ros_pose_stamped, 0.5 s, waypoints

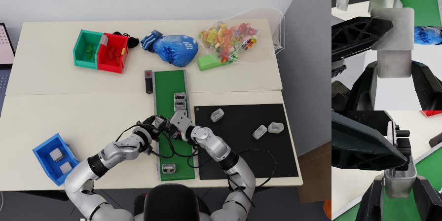R 345 14 123, 44 76 -48, 86 -51 -2, 29. L 349 36 162, 73 -52 -45, 50 85 -18, 36. Camera 30 8 1008, 39 1 -92, 0 -100 -1
right_pose: {position: {x: 0.3446, y: 0.0140, z: 0.1230}, orientation: {x: -0.750, y: -0.421, z: -0.439, w: 0.258}}
right_gripper: {position: 0.0294}
left_pose: {position: {x: 0.3485, y: 0.0356, z: 0.1617}, orientation: {x: 0.180, y: 0.831, z: -0.211, w: 0.482}}
left_gripper: {position: 0.0359}

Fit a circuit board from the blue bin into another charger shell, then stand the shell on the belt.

right_pose: {position: {x: 0.3443, y: 0.0140, z: 0.1227}, orientation: {x: -0.750, y: -0.421, z: -0.440, w: 0.258}}
right_gripper: {position: 0.0152}
left_pose: {position: {x: 0.3461, y: 0.0327, z: 0.1527}, orientation: {x: 0.184, y: 0.832, z: -0.211, w: 0.479}}
left_gripper: {position: 0.0222}
